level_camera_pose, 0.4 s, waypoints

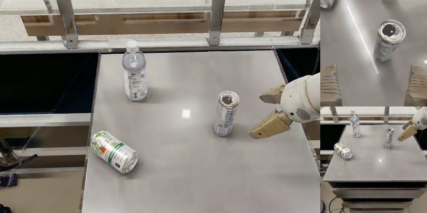R 231 629 483, -57 77 29, 38 -6 92, 100. Camera 771, 0 78 63, 100 0 0
R558657371443577529538494592100

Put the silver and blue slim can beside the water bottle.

R555661381435570530542499591100
